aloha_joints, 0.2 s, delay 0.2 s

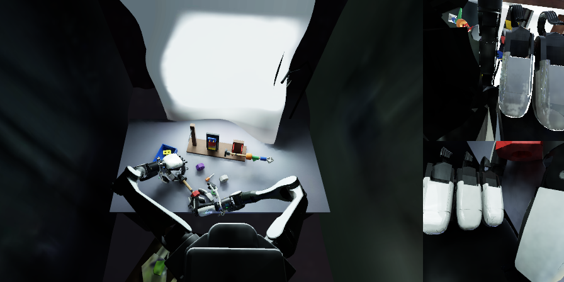R joints -50 -97 67 -70 35 -122, 260 155 27, 51 48 -71, 69 -72 1, 44, tips 42 111 74, 46 40 80, 22 79 11, 36 77 -2, 48 77 -19. L joints 69 -60 86 31 -64 19, 363 250 25, -40 -49 -77, 75 -66 3, 25, tips 21 -98 80, 21 -47 81, 16 -73 18, 32 -72 8, 49 -71 -4. Camera -127 50 1248, 51 3 -86, 6 -100 0
[1.209, -1.052, 1.497, 0.546, -1.119, 0.336, 0.26, 0.021, -0.098, 0.080, 0.021, -0.047, 0.081, 0.016, -0.073, 0.018, 0.032, -0.072, 0.008, 0.049, -0.071, -0.004, -0.866, -1.689, 1.165, -1.221, 0.614, -2.133, 0.47, 0.042, 0.111, 0.074, 0.046, 0.040, 0.080, 0.022, 0.079, 0.011, 0.036, 0.077, -0.002, 0.048, 0.077, -0.019]

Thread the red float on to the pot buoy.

[1.209, -1.052, 1.497, 0.547, -1.120, 0.336, 0.11, 0.021, -0.098, 0.080, 0.021, -0.047, 0.081, 0.016, -0.073, 0.018, 0.032, -0.072, 0.008, 0.049, -0.071, -0.004, -0.804, -1.741, 1.261, -1.311, 0.649, -1.990, 0.29, 0.042, 0.111, 0.074, 0.046, 0.040, 0.080, 0.022, 0.079, 0.011, 0.036, 0.077, -0.002, 0.048, 0.077, -0.019]
